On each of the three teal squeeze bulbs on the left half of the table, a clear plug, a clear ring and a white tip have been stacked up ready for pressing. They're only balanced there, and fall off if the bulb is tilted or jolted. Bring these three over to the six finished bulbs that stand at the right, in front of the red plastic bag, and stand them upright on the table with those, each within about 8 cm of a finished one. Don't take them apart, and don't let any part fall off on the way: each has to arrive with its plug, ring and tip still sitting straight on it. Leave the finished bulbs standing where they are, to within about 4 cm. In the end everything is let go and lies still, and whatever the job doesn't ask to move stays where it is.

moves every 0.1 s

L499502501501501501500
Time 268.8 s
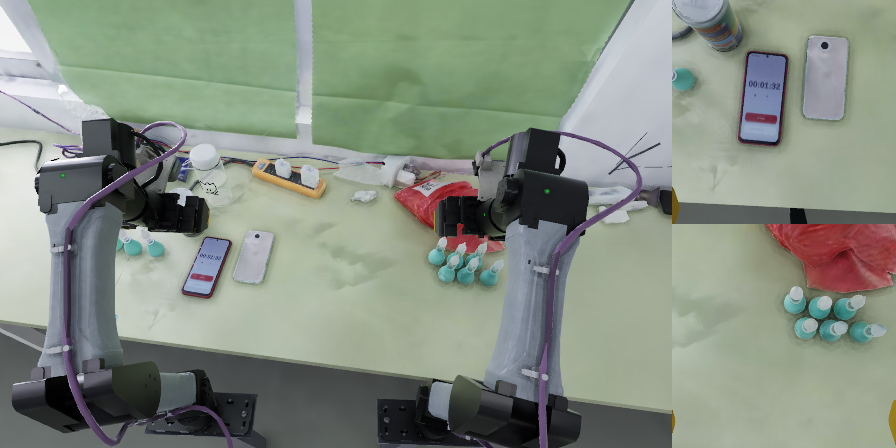C555 R564638346501588548600501497093 L430642350504590543600498494093

L497504502502502502500
L492513505505497502500
L488517507509493502500
L482521510515487503500
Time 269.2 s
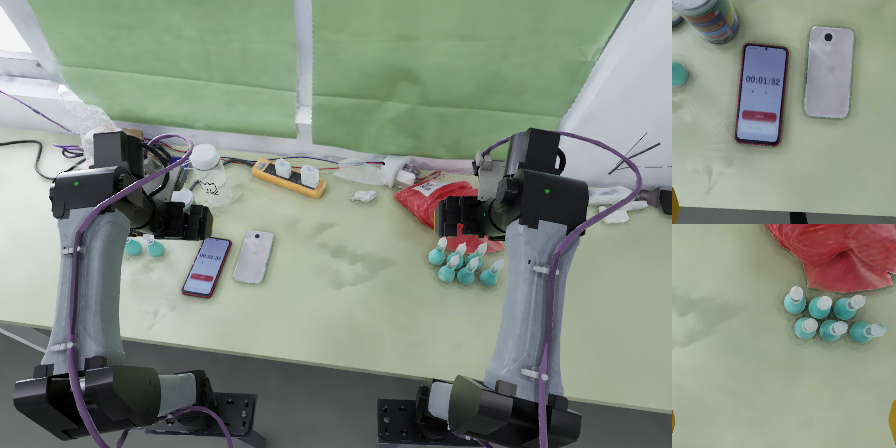C555 R564638346501588548600501497093 L429650350504591542600498495093

L476519515520482503500
L472519520523479504495
L470518525524478505495
L476505523520483504500
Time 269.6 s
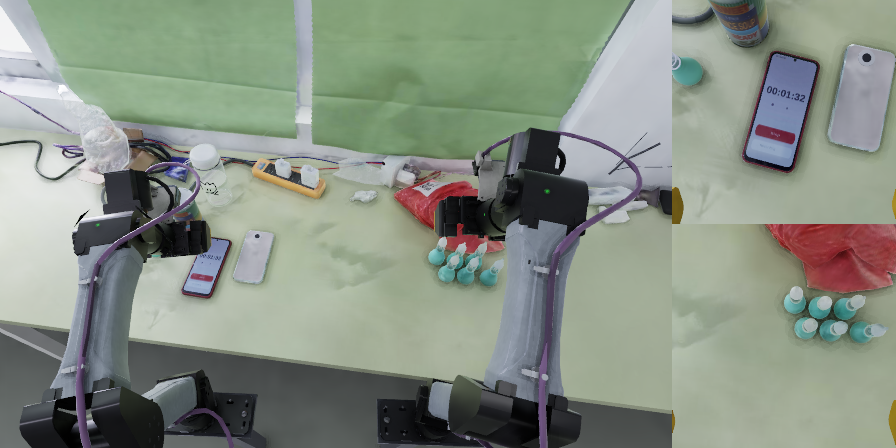C555 R564638346501588548600501497093 L424663352494586552599500511089

L475503524521482505500
L472505524523481506500
L477504517519484505500
L475505518519483506500
